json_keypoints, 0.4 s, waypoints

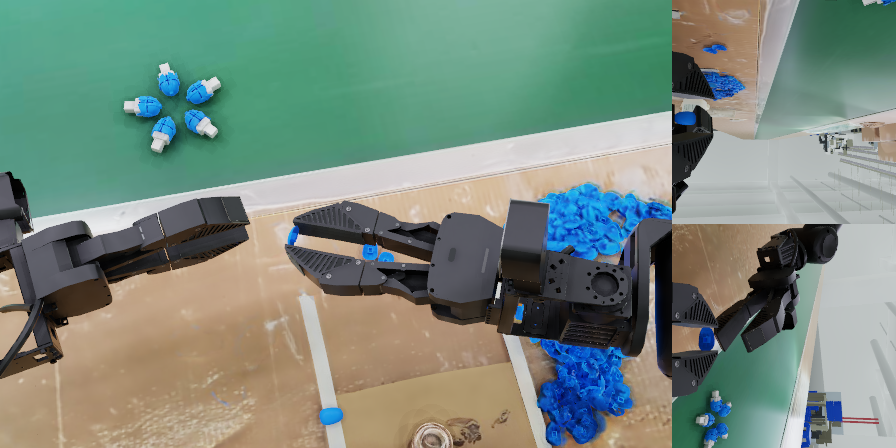R 381 15 132, 42 89 -19, 90 -44 -6, 23. L 411 77 136, 19 -97 -15, 1 -15 99, 33. Camera 151 31 768, 35 -7 -93, -19 -98 0
{"right": {"points": [330.7, -91.7, 154.6, 362.3, 24.0, 132.9, 400.5, 5.2, 130.5]}, "left": {"points": [388.1, 193.1, 153.1, 411.1, 72.7, 161.6, 410.7, 80.5, 109.6]}}

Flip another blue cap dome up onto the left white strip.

{"right": {"points": [329.8, -82.5, 133.5, 369.1, 32.2, 130.4, 401.3, 15.5, 130.3]}, "left": {"points": [386.6, 182.9, 132.8, 410.3, 65.1, 158.4, 410.5, 65.6, 105.0]}}
